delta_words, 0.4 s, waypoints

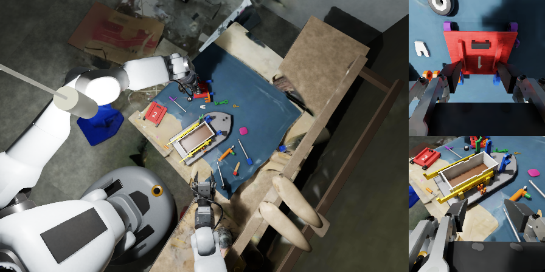R 3 953 -39, 0 63 78, 100 -1 1, 59. L -14 1079 402, 33 94 4, -15 1 99, 55. Camera 1087, 0 99 13, 100 0 0

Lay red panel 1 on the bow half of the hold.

R right 0 tipaway 0 open 1 L up 88 near 29 tipaway 1 ccw 5 close 41
